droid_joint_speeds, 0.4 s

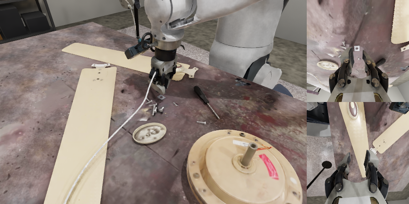R joints -105 63 83 -115 -34 -44 -20, 349 -253 201, 7 41 -91, 97 16 15, 41. L joints 8 -81 13 -65 9 -31 -64, 465 15 35, 0 -9 -100, -100 -6 1, 25. Camera 806 355 384, -51 -57 -65, -74 67 0

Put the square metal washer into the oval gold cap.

[0.00, 0.00, 0.00, 0.00, 0.00, 0.00, 0.00, 0.67, 0.01, -0.01, 0.02, 0.02, 0.05, -0.02, 0.03, 0.79]
